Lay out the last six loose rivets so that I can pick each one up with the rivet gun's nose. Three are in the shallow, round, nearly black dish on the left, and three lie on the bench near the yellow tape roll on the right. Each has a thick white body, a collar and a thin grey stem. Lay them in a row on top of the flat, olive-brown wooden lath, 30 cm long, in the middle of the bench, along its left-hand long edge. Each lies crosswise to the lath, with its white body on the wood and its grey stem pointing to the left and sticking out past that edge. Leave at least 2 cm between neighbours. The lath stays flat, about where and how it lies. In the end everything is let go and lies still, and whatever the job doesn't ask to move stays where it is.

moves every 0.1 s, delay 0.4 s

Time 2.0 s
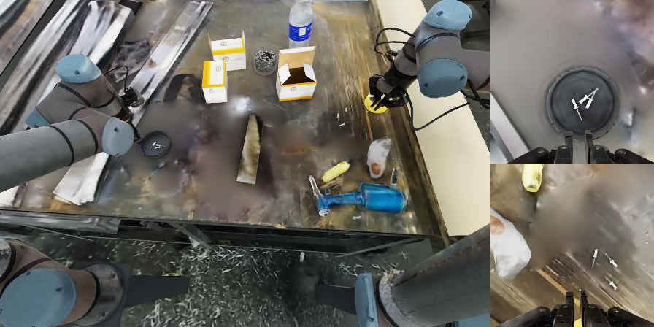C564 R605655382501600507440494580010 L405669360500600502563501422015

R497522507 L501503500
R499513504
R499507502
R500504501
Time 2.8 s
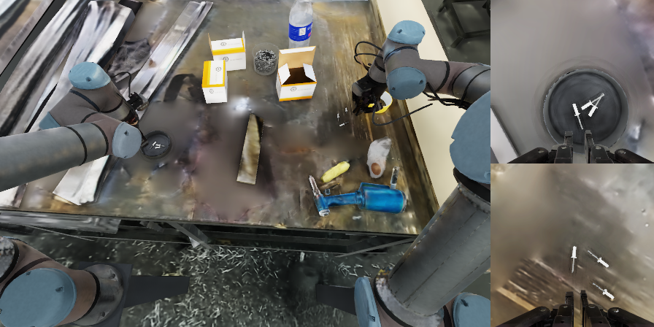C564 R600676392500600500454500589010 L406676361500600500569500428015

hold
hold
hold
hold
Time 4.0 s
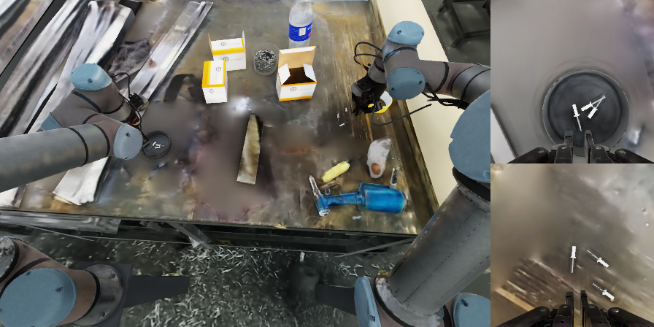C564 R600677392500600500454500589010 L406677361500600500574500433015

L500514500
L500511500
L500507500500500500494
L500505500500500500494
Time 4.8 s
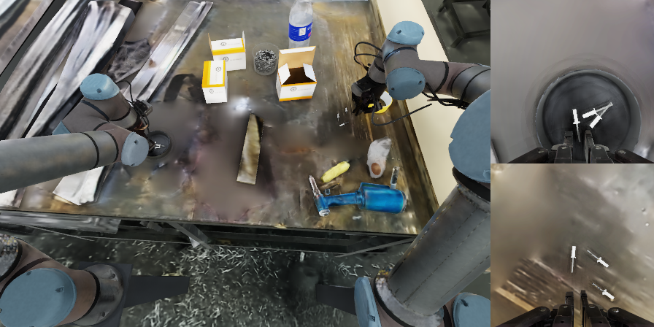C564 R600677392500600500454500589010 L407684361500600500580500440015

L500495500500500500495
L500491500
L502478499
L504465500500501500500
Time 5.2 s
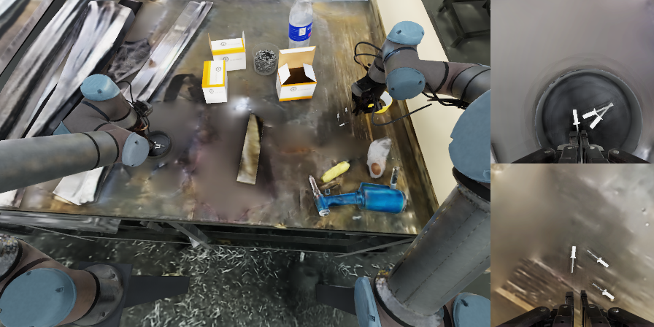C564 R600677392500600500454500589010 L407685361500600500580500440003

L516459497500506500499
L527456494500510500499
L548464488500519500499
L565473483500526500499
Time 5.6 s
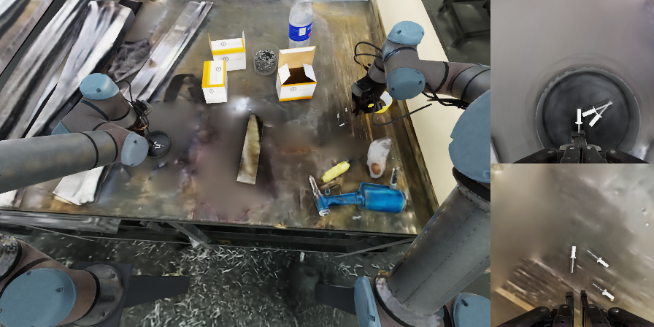C564 R600677392500600500454500589010 L407683360500600499580500440001

L581483478500532500499
L592490475500537501499
L599494473500539501499
L602496472500540501499
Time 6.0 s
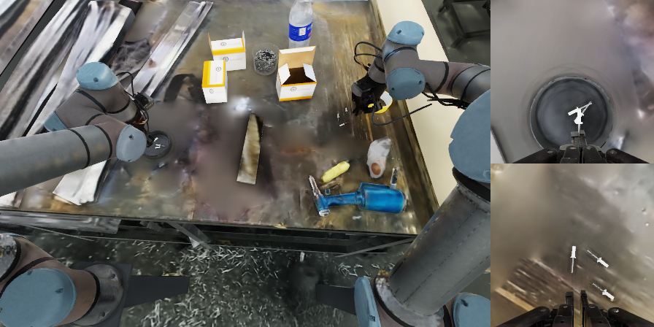C564 R600677392500600500454500589010 L413674359500600499575500434001

L603498472500541501499
L604498471500541501499
L604500471500542501499
L604502471500542501499
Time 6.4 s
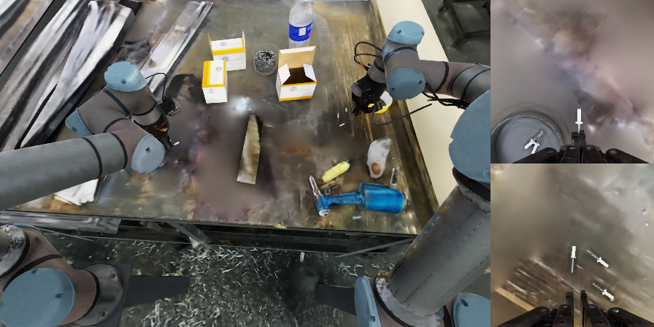C564 R600677392500600500454500589010 L434671353499600499553500415001

L596506473500538501499
L588509475500535501499
L569509481500527501499
L553509485500521500499
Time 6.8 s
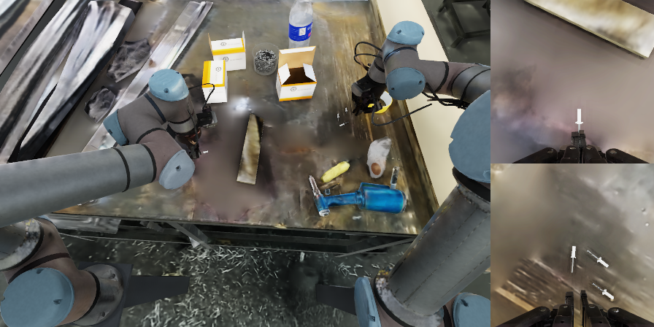C564 R600677392500600500454500589010 L459671346498600500521500402001

L534506491500513500499
L521503495500508500499
L512501498500504500499
L506500499
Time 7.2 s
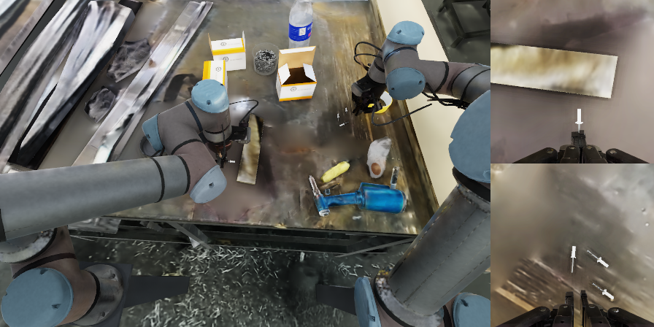C564 R600677392500600500454500589010 L480673340497600500492500400001

L503499500
hold
hold
hold
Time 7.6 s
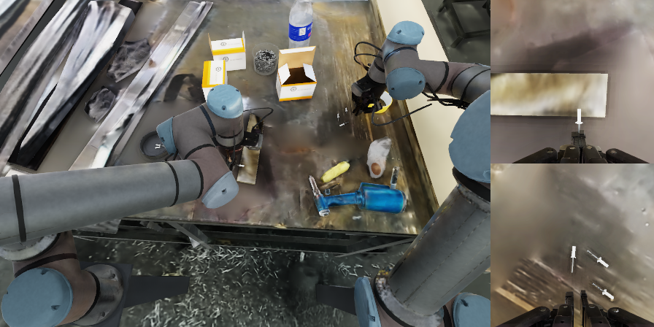C564 R600677392500600500454500589010 L486674339497600500484500401001

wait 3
R496502497500501500500 L500504502
R492503493500502500500 L499507503
R486505489500505500500 L499513504
R481506485500506500500 L499517505
R482511486500506500500 L499520504
R483515487500505500500 L499521502
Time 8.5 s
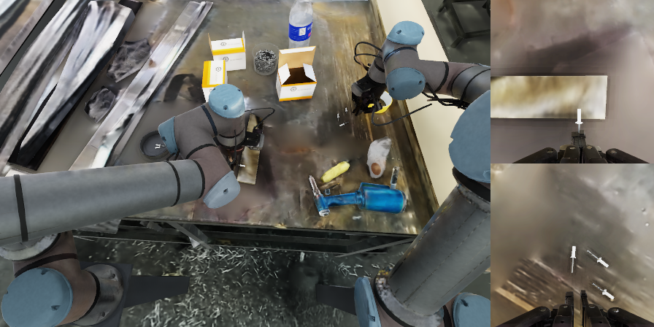C564 R600677392500600500454500589010 L487674339497600500483500402001

R488518491500504500500 L499520501
R493519494 L499518501
R496519496 L498514501
R498518497 L498511500
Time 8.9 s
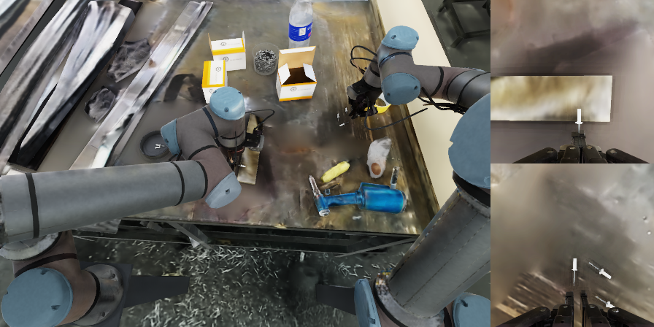C564 R596679389500600500458500591010 L487677339497600500483500402001

R499515498 L498507500
R499512499 L499505500
R499508499499500500494 L499503500500501500515
R499506499499500500494 L499502500500501500515
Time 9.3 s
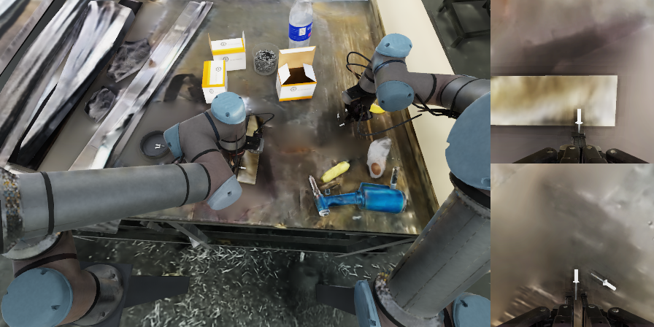C564 R594682388500600500460500592010 L487681340497600500483500402001

R499504499499500500490 L499502500500501500515
R500503500500500500490 L499501500500500500515
R500502500500500500494 L499497500500500500509
L499492500
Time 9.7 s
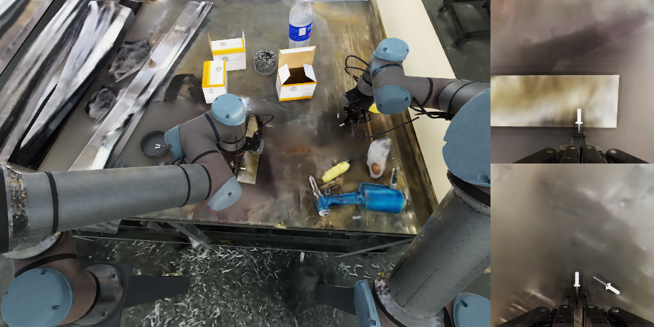C564 R594685387500600500460500592010 L487682340497600500483500402001

R500496500 L494480502
R500492500 L490468504500502500500
R495479500500496500500 L475462510500505499500
R489465500500492500499 L460461516500509499500
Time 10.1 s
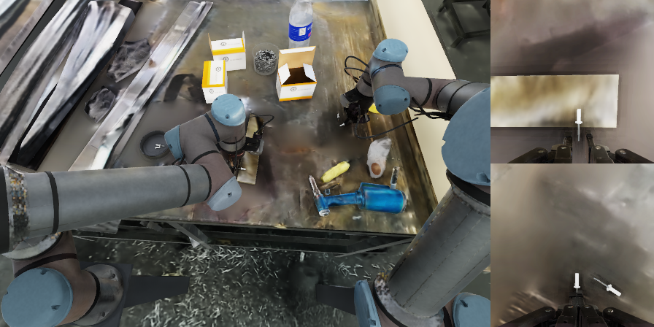C564 R594685387500600500460500592001 L487683340497600500482500402016

R471456501500478500499 L438469523500514499500
R455452501500466500499 L419479529500518499500
R431461501501448500499 L405487533500521499500
R412469501501434500499 L397493536500523499500
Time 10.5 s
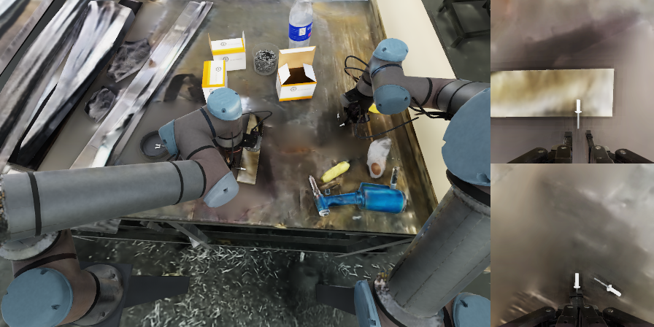C564 R594684387500600500460501591001 L484677341497600500480500402016

R397480501501423500499 L392496538500524499500
R388487501501416500499 L390498539500524499500
R383494500501412500499 L389500539500524499500
R381497500501410500499 L389502539499524499500
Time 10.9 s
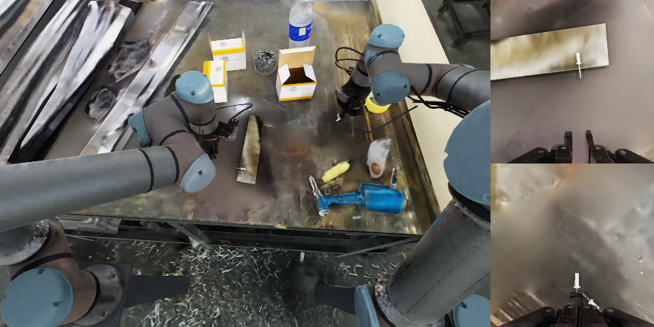C564 R586676387500600499443501582001 L470671346498600500469500405016

R380498499501409500499 L398507536499522499500
R379499499501409500499 L406510533499520499500
R379500499501409500499 L426512525499516499500
R379502499501410501499 L444511519500512499500
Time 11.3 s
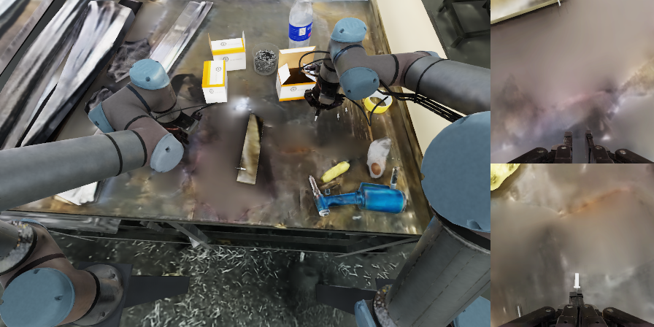C564 R558671388500600501402500522001 L441671357499600501449500414016

R389506499501417501499 L465507513500508499500
R398509499500424501499 L480504508500505499500
R420510499500440501499 L490501505
R439509499500454500499 L496500503
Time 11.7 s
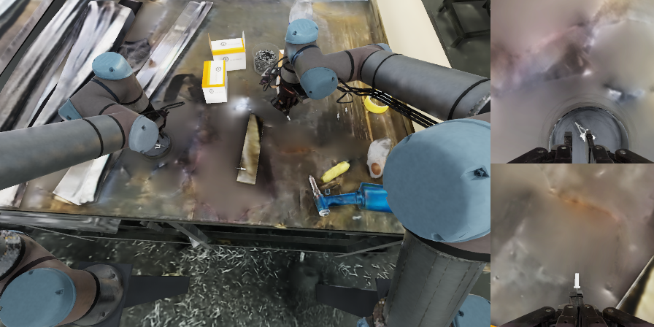C564 R529671388499600501415500448001 L418673365499600500435499424016

R461506499500471500499 L498499502
R477503500500483500499
R488501500500491500499
R494500500500496500499
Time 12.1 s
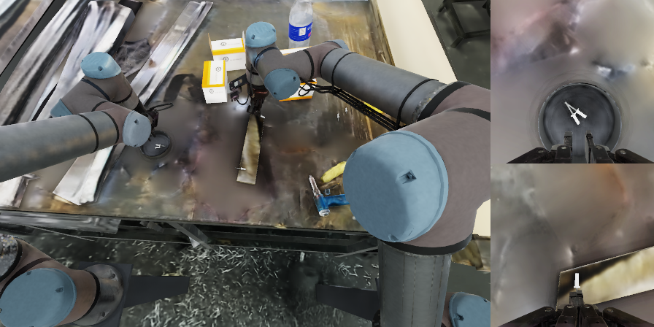C564 R505673389498600501463500407001 L411675367500600500431500428016

R497500500
hold
hold
hold
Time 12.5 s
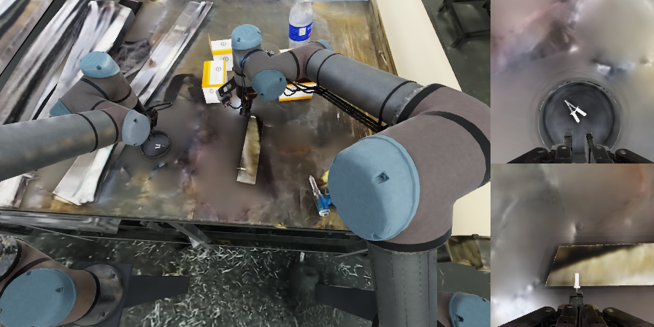C564 R497674389498600500481500402001 L411675368500600500430500428016

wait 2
R500503500 L502504498
R499506501 L503509497
R499511501 L504515497500501500500
R498516502500499500499 L504521496
R498518501 L503524497
R499520501 L502525498
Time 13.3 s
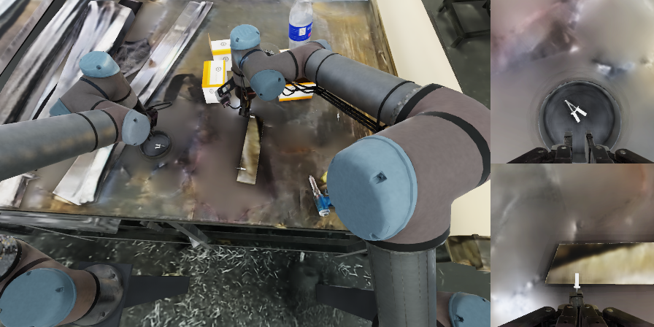C564 R497674389498600500482500402001 L411675368500600500431500428016

R499519500 L501523499
R500517500 L500521499
R500513500 L500516499
R500510500 L500513499
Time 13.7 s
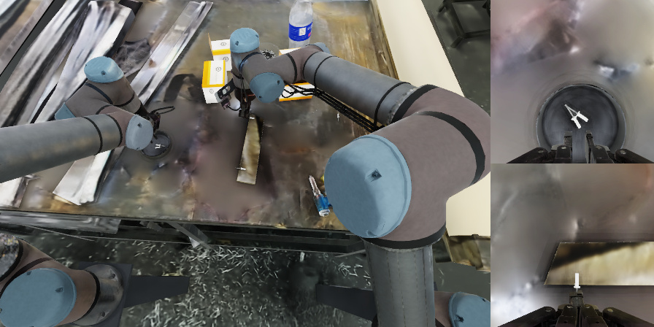C564 R496677389498600500482500402001 L412679367500600500430500428016

R500507500 L500509499500501500494
R500505499 L500506499500501500494
R500503499500500500514 L500504500500501500484
R500502499500500500509 L500502500500501500484
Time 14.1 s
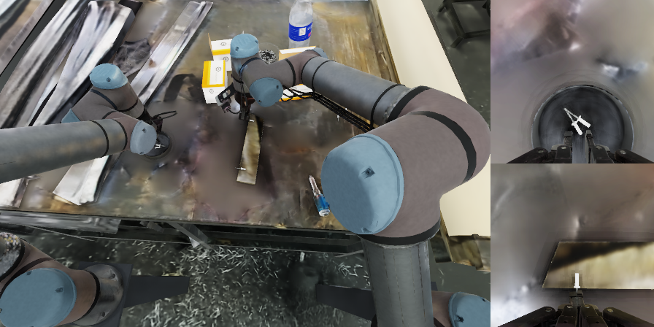C564 R496681389498600500483500401001 L412683367500600500430500429016

R500502499500500500509 L500501500500501500487
R501501500500500500509 L500500499500500500490
R501497500 L500496499500500500494
R501492500 L500492499
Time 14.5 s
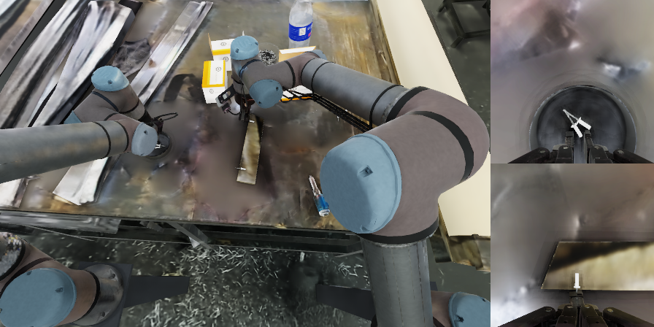C564 R496682389498600500483500401001 L412685367500600500430500429012

R505480500500498500500 L501478499500501500500
R509468500500496500500 L503466499500503500500
R525461501501488500500 L513458498500512500496
R540460501501480500500 L523455496501522500496
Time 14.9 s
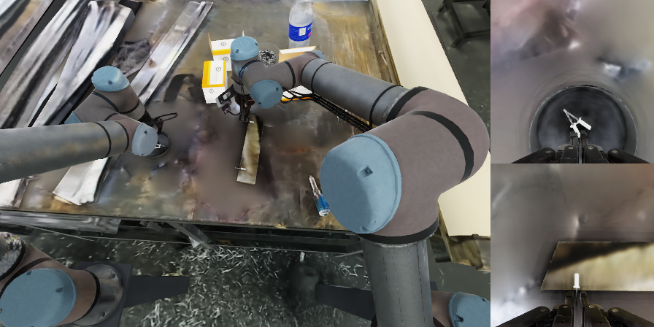C564 R496682389498600500483500401010 L412685367500600500429500429004

R562469501500469500500 L540463492501538500496
R581479500500460500500 L554472489501552500496
R595486500500452500500 L567482486501565500496
R603491499501448500500 L576489484500574500496
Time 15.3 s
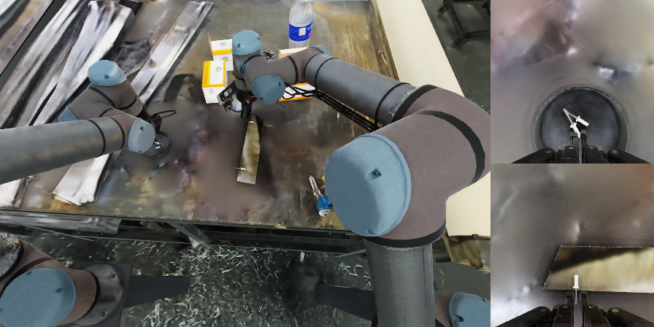C564 R499677389498600500487500401010 L413679366500600499427500432004

R607494499501446500500 L582493483500580500496
R610496499501445499500 L585496482500583500496
R611497499501444499500 L586498481500584500496
R611497499501444499500 L587498481501585500496
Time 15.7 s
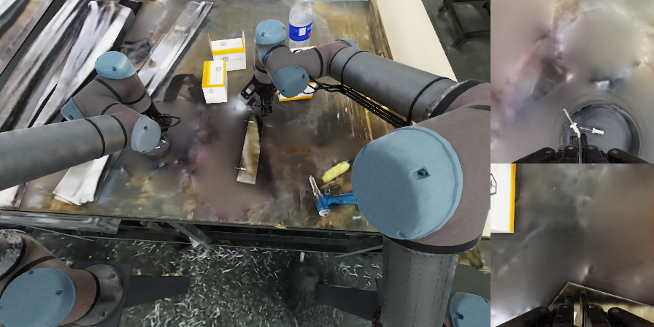C564 R516672389498600499518499402010 L425672364500600500406500465004

R611500499501444499500 L587499481501585500496
R611502499501444500500 L587499481501585500496
R602507499501448500500 L588499481500585500496
R594511499501453500500 L588499481500585500496
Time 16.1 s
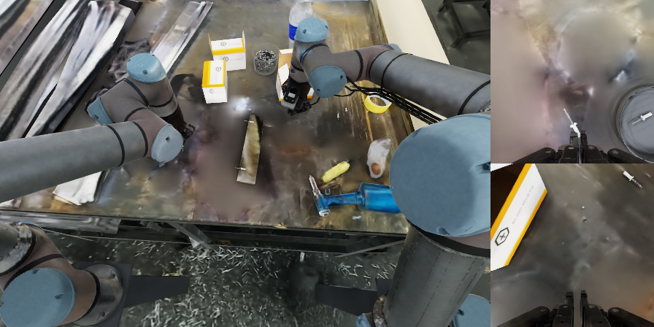C564 R542671389499600499560500420010 L445671360500600500405500532004

R573511499501463500500 L588500481500585500496
R556510499501472500500 L587501481500585500496
R536506499501482500500 L580505482500578500496
R522503500501489500500 L573508484500571500496
